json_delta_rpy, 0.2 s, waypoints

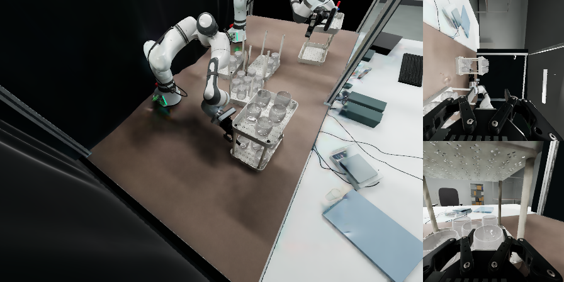R 658 -634 89, 95 -29 -11, -29 -96 1, 69. L 688 55 400, 2 -100 0, 0 0 100, 79. Camera 854 -1148 861, -37 44 -82, 83 56 -7

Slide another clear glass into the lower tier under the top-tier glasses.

{"right": {"position": {"x": 2.2, "y": -2.1, "z": -8.7}, "rotation": {"roll": 0.2, "pitch": -0.1, "yaw": -0.3}, "grip": 0.33}}
